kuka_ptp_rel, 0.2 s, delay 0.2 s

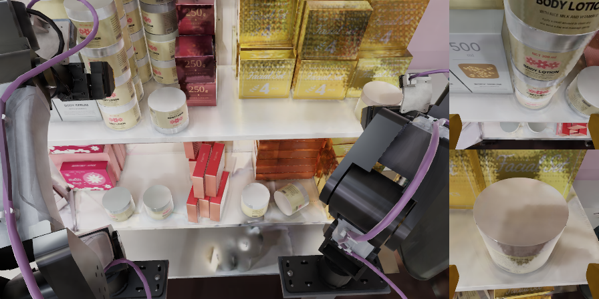R joints -47 67 36 -3 -37 -26, 296 -391 71, 89 -7 -45, -5 -100 5, 93. L joints 19 52 64 -48 16 10, 271 267 198, 82 0 -57, 1 -100 1, 93. Camera -245 8 567, 67 -2 -75, -4 -100 0

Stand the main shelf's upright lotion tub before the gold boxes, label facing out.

R: PTP_REL {A1 1.17, A2 3.37, A3 2.62, A4 -0.37, A5 0.14, A6 -0.05}
